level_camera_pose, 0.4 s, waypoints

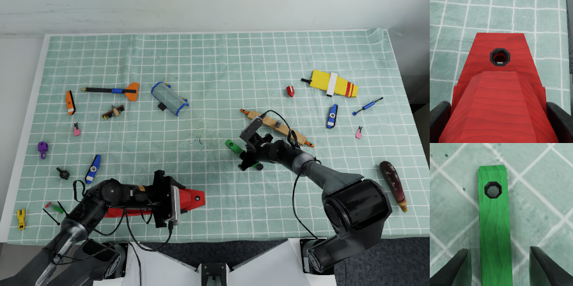R 101 899 313, -37 87 33, 67 0 75, 37. L -90 788 133, 66 75 7, 10 0 -100, 58. Camera 928, 0 93 36, 100 0 0
R525725328463587533567500575037 L478697283566575507510500400058

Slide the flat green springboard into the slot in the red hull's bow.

R523728330462587533565500576038 L478697283566575507510501400045
